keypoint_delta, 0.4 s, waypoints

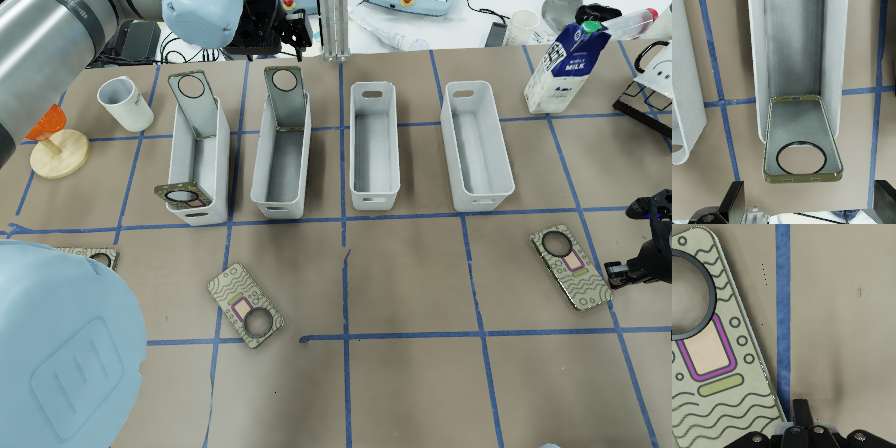R 480 676 181, 0 100 0, 100 0 2, 0. L -136 483 564, 1 97 24, -100 0 5, 88. Camera 693, -4 91 42, 100 5 0

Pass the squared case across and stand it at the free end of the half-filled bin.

R450495469496500502504500502 L500476495495500497505500499
